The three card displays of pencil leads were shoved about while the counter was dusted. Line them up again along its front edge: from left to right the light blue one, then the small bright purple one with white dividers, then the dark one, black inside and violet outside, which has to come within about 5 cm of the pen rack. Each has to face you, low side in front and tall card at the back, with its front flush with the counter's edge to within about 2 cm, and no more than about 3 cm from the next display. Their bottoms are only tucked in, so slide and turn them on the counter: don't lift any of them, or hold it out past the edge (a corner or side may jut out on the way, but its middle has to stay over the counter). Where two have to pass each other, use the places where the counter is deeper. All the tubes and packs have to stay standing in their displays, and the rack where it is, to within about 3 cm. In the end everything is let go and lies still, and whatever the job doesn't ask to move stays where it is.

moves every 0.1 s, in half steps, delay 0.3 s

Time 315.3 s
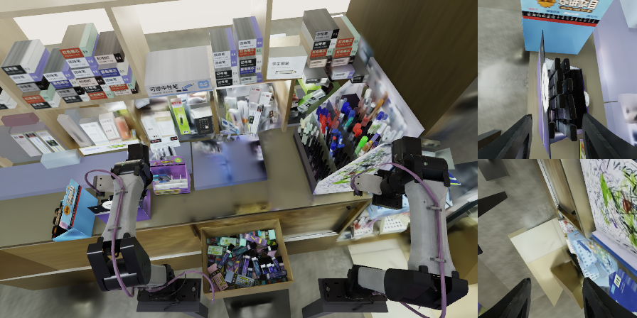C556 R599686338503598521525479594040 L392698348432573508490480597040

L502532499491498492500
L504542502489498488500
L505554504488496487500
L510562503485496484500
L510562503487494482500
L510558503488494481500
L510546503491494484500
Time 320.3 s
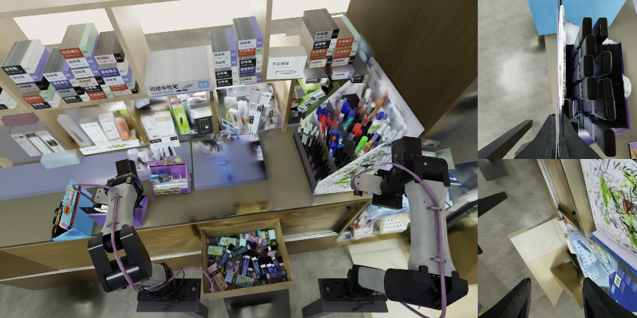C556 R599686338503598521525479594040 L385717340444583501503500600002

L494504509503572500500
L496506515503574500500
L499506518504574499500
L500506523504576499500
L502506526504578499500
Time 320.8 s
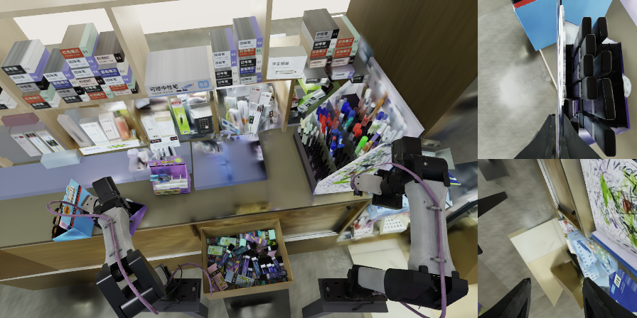C556 R599686338503598521525479594040 L378717333446582517531501595002

L506508528504578499500
L510508530506580498500
L512510533506580498500
L511510534507578500500
L510506533507578500500
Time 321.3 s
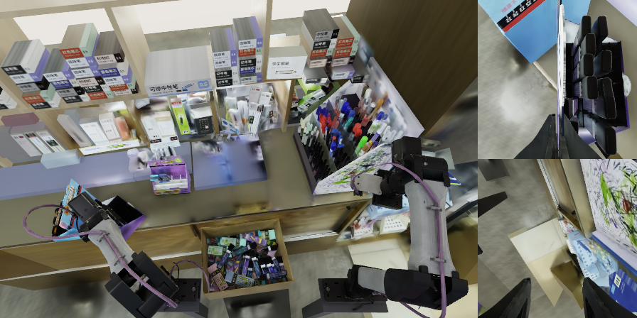C556 R599686338503598521525479594040 L373717330454583532559502581002

L509504528506576501500
L509502526503574500500
L513504528506572501500
L516504528506572501500
L520504527506572498500
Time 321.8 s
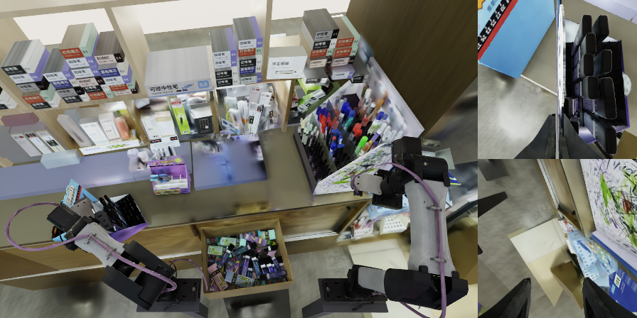C556 R599686338503598521525479594040 L370718331469583547583499556002

L522504526506570498500
L525504526506568498500
L532502529508564497500
L536502528508558497500
L535502524508546497500
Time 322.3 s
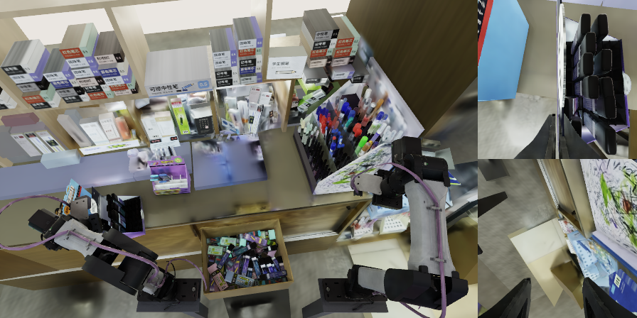C556 R599686338503598521525479594040 L367718333487583554597500524002

L534502525506538495500
L533502528505534494500
L529504526505528494500
L526504525507522492500
L528504524507520492500
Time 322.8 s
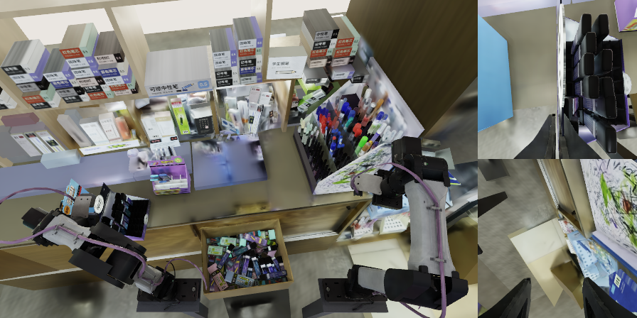C556 R599686338503598521525479594040 L368717336500583555600501499002

L526504521507516492500
L526504518506512491500
L526504518506510491500
L525506516506510491500
L525506516506510491500
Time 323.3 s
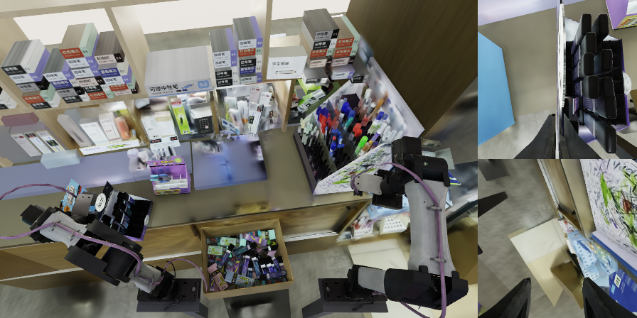C556 R599686338503598521525479594040 L368717337504583555600502491002

L524506515506508491500
L522506513506506491500
L519506508506504491500
L512504503504500492500
L506502501504498495500
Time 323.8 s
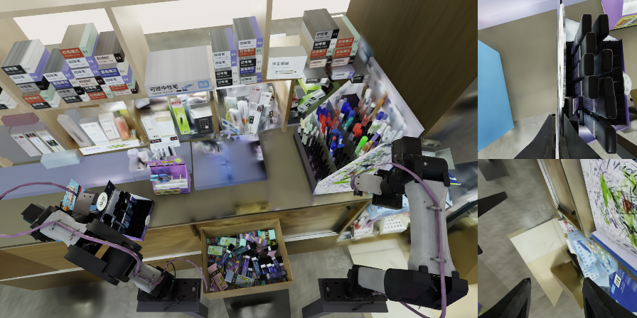C556 R599686338503598521525479594040 L369717338506583556599501487002

L506502501504498495500
L506502501
L506502501
L506502501
L506502501
L506502501
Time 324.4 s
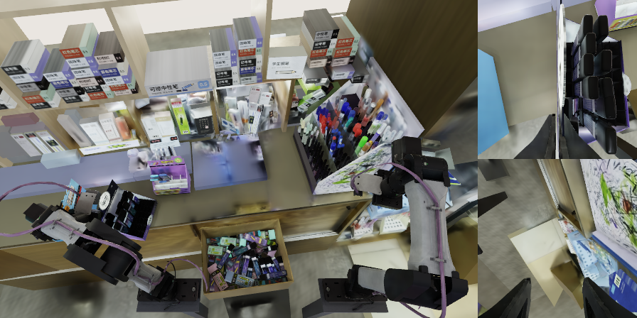C556 R599686338503598521525479594040 L371717339508582556599500485002

L506502501
L508502501502502496500
L512502503501506494500
L519502508499516496500
L524502512499526496500
L529502516499538496500
L532502516498546497500
L529502516496550498500
L528502514493552498500
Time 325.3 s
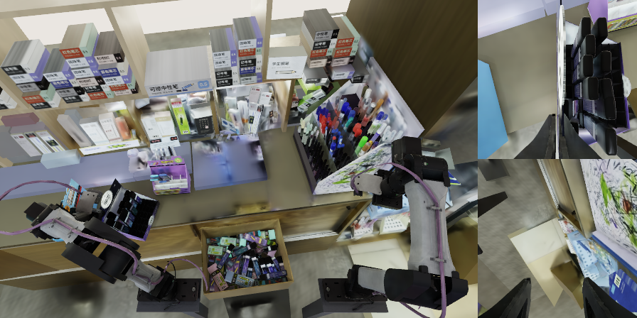C556 R599686338503598521525479594040 L372717341513581557598500478002

L522500513493554498500
L518500511494554499500
L518500511496554501500
L521500512494554502500
L529500516494554505500
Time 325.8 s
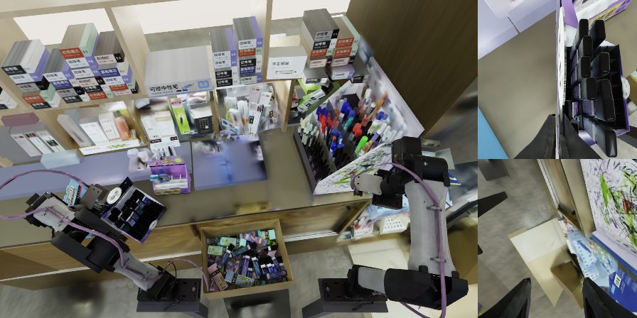C556 R599686338503598521525479594040 L375717346531580551587499450002

L535500516494552505500
L546500518492552506500
L554502519492550506500
L566502521492546506500
L574502519490544507500
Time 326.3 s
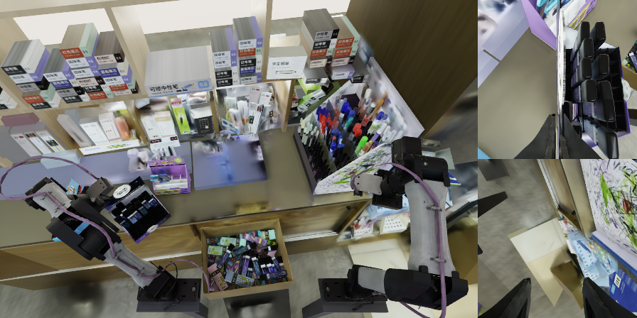C556 R599686338503598521525479594040 L379717353546579541566500425002

L550502507490530507500
L549502506490526507500
L555502506492526509500
L550502503492522509500
L559502506492522509500
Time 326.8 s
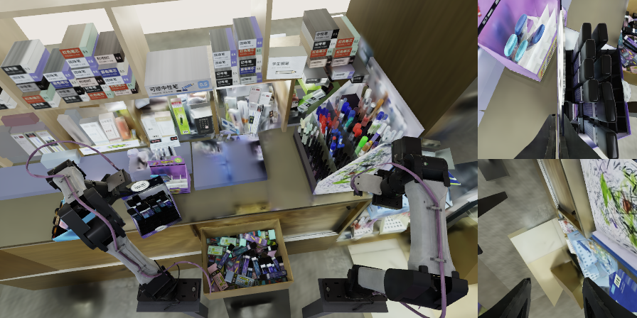C556 R599686338503598521525479594040 L392717360555579529545501411002

L560502503492516509500
L546502501491512512500
L555502506491510512500
L555500514493508510500
L540500510494506512500
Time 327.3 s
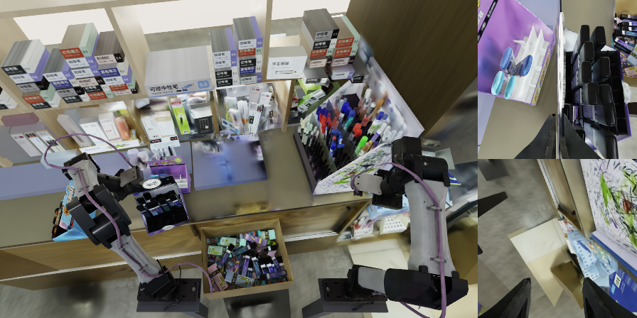C556 R599686338503598521525479594040 L404717364559578521533501405002

L547500512494504512500
L552500516495502514500
L540500513495500514500
L549500516497500512500
L552500519497498512500
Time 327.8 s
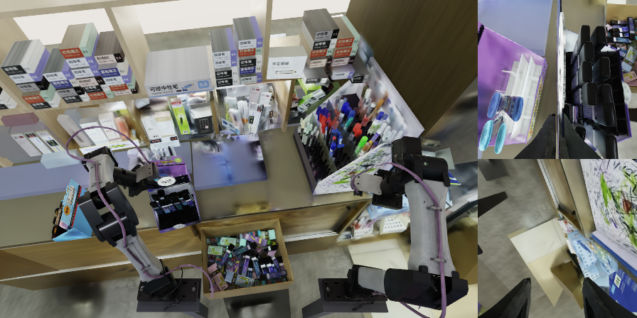C556 R599686338503598521525479594040 L417717367561578515525499403002

L538500514500496513500
L549498518500498513500
L553498520500496513500
L500500500500500500500
L500500500
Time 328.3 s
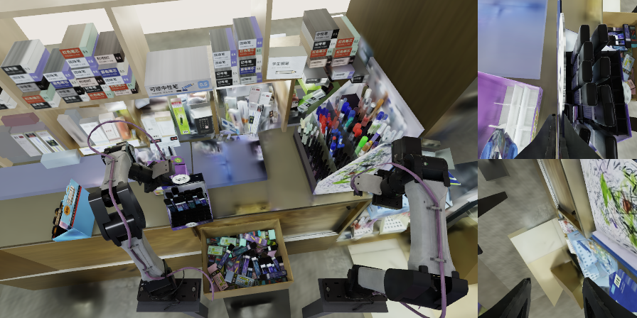C556 R599686338503598521525479594040 L430717370561578511521497402002

L479500496
L479502498
L482502499498498507500
L482502499498498507500
L482502499498498507500
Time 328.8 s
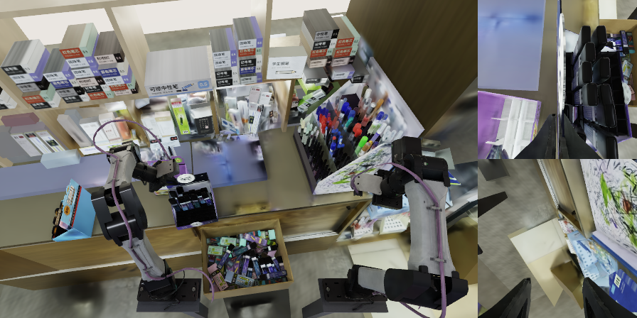C556 R599686338503598521525479594040 L434717370564576511519497402002

L482502499498498507500
L483502500498496507500
L483502500498496507500
L484502499498498507500
L487502500498498507500
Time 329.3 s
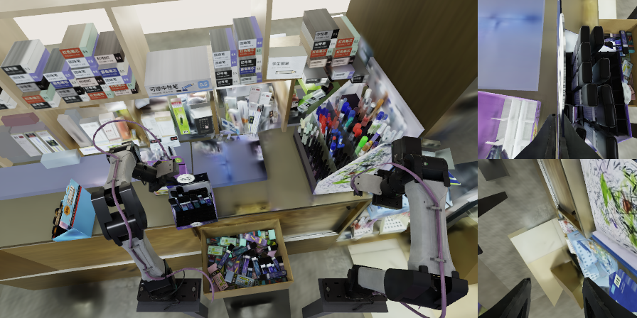C556 R599686338503598521525479594040 L434717370564576511519498402002

L491502502
L495500504
L497500502
hold
hold
